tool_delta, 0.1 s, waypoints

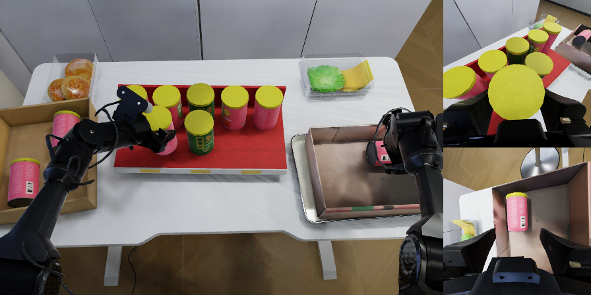R 415 713 394, 32 89 31, -3 34 -94, 88. L -146 669 426, 48 67 57, 78 -3 -62, 68. Camera 846, 0 88 48, 100 0 0

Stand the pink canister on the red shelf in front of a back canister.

R505498523500504497499 L487497515501501501495
